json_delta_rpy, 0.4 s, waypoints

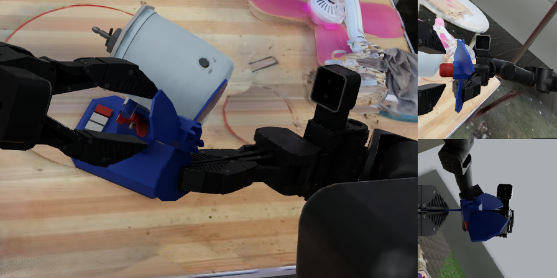R 282 54 282, -24 92 30, 79 37 -49, 3. L 326 107 332, 12 -86 -50, -67 29 -68, 46. Camera 4 201 850, 48 -26 -84, -16 -96 21

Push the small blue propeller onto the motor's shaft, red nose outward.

{"right": {"position": {"x": 0.1, "y": 0.1, "z": -0.1}, "rotation": {"roll": -0.1, "pitch": 0.1, "yaw": -0.1}, "grip": 0.00}, "left": {"position": {"x": 1.1, "y": -22.5, "z": -13.7}, "rotation": {"roll": 0.1, "pitch": 0.4, "yaw": -0.1}, "grip": 0.11}}
